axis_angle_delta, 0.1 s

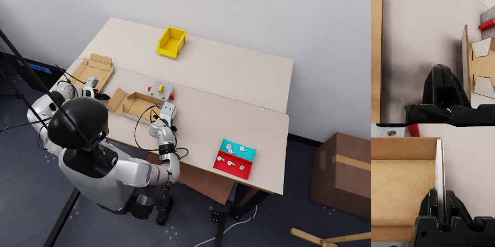R 334 -84 26, 68 2 -73, 2 -100 -2, 9. L 334 243 29, 60 -39 -70, 2 -87 50, 0. Camera -145 -360 937, 46 19 -86, 38 -92 0

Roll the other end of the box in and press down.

right position: -0.1 -0.1 -0.3; rotation: -0.83 0.31 -0.47 0.8; gripper: 0.0
left position: 0.0 -3.2 -0.2; rotation: -0.09 0.92 -0.37 0.4; gripper: 1.5
